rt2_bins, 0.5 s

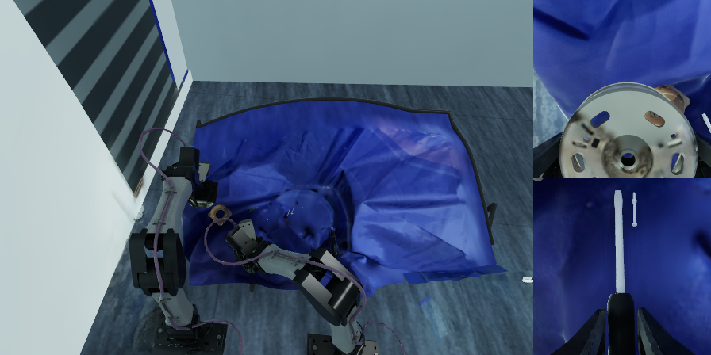R 291 97 35, 50 20 -84, 38 -92 1, 20. L 409 266 162, 35 0 -94, -1 -100 0, 77. Camera -80 13 1011, 57 4 -82, 10 -100 2

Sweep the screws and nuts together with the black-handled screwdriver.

0 129 124 125 129 128 128 255 128 128 128 128 128 128 152
